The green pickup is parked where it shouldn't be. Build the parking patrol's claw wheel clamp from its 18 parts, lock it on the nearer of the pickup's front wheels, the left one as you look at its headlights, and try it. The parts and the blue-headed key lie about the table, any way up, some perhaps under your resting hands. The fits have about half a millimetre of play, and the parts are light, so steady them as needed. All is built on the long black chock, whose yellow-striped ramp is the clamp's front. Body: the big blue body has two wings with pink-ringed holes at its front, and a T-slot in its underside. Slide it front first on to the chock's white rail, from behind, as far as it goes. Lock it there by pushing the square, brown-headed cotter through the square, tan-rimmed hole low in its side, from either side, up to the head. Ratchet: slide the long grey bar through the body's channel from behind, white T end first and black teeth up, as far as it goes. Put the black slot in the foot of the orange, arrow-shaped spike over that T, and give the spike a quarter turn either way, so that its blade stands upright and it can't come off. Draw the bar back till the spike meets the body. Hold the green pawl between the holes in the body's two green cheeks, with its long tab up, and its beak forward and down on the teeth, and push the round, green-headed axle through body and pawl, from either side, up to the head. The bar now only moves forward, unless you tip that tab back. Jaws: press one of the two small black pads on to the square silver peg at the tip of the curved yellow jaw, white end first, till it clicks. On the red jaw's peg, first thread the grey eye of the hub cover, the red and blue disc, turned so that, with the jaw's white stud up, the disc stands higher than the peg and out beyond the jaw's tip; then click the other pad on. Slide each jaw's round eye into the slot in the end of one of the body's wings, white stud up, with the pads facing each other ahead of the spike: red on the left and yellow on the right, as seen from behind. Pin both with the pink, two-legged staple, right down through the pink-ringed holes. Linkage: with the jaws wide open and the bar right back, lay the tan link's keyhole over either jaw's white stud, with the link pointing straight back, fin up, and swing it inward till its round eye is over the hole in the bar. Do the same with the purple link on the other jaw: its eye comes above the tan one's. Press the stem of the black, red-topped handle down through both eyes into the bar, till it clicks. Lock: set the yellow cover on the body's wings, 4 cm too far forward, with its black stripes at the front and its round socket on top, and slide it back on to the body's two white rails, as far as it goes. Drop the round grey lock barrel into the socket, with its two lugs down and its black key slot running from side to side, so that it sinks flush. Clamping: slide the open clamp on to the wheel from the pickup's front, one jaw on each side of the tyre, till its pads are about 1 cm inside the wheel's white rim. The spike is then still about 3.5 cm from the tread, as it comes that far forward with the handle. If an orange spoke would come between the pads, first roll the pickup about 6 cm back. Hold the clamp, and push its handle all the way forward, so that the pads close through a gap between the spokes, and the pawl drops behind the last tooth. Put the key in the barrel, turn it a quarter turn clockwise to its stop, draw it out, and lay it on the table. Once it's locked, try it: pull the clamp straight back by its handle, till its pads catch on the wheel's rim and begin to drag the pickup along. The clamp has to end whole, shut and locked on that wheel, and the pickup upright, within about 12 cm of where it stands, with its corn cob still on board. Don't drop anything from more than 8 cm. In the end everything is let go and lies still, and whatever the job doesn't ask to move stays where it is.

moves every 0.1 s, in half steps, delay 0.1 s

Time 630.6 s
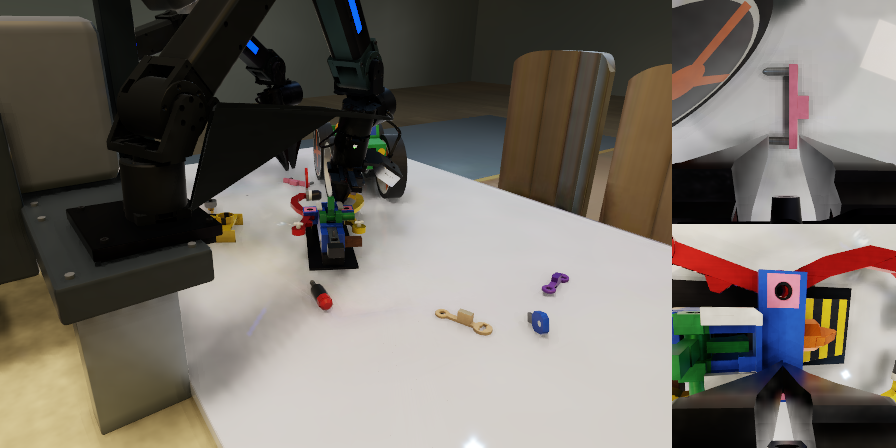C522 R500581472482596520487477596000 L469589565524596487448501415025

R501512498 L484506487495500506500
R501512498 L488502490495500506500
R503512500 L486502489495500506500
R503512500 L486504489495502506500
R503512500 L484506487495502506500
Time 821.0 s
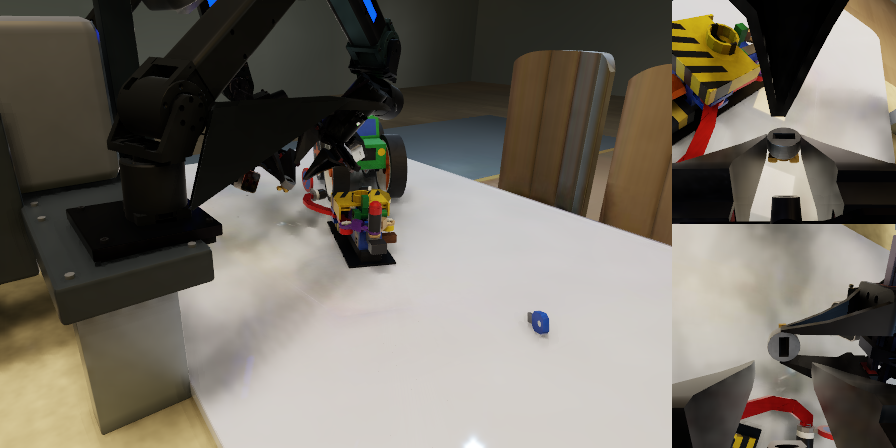C522 R483563472435576511452449571040 L478569472548550428442456431027

R492504494
R492504494
R492504494
R492504494
R493504492
R495504493
R498502496
R498502496
R498502496
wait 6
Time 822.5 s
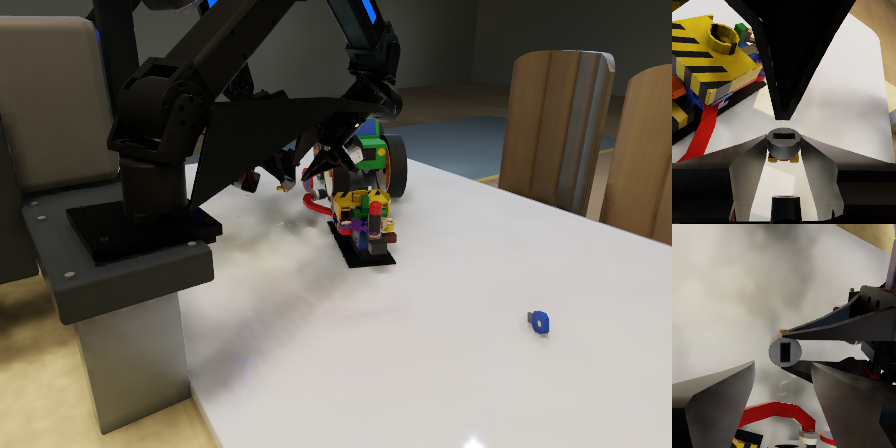C522 R482564471434575509452449572040 L478569472548550428442456431027

hold
L500502500
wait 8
R490508502501496498500
R485516503503492497500
R482518506504492495500
R488516508505492494500
R492514507502494494500
R495514503501496496500
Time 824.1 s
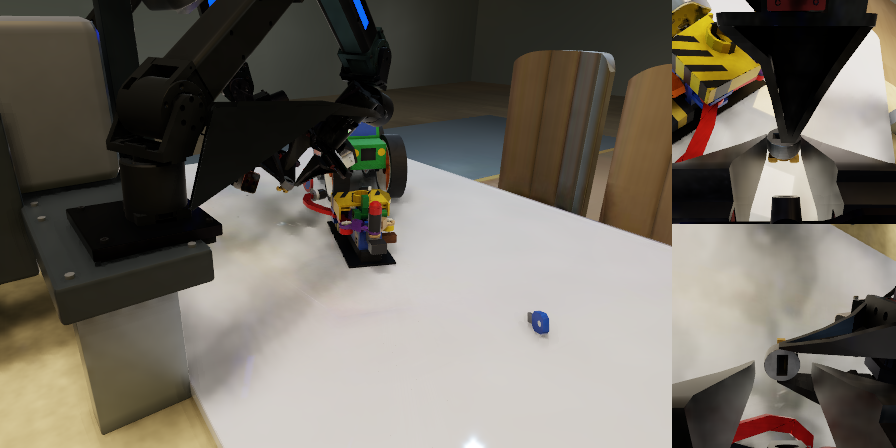C522 R478566472435575507449449570040 L478569472548550428442456431027

R493516502
R493516502
R496512505
R499506504
R502502504
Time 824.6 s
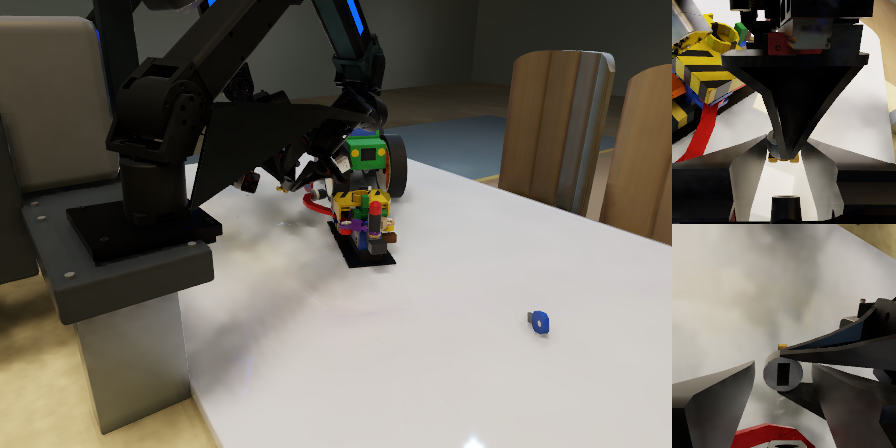C522 R477569472435576507448449569040 L478569472548550428442456431027

R503502503503498497475
R503502503503498497475
R503502503503500497487
R502500504503500497489
R502500504503500497489
